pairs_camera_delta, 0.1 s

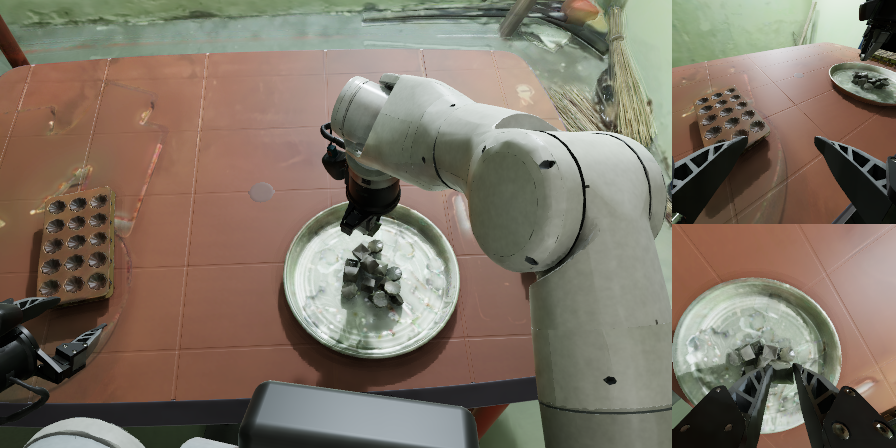R 58 5 899, -1 52 85, 55 -71 44, 24. L -371 134 799, 40 -29 87, 87 41 -26, 82. Camera 856, 0 -52 -85

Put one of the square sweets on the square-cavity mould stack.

R: position x=+68 y=+3 z=-5 rotation rx=+0.0 ry=-3.7 rz=-7.1 grip=-24
